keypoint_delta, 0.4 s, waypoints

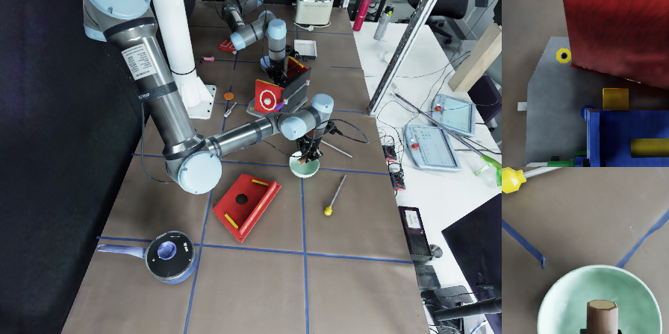R 246 930 694, -1 100 -1, 61 0 -80, 26. L 144 892 1133, 9 99 4, 76 -4 -65, 9. Camera 1024, 1 82 57, 100 -1 0

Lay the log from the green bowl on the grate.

R501494499516500479484500521 L500500500493500506507500494
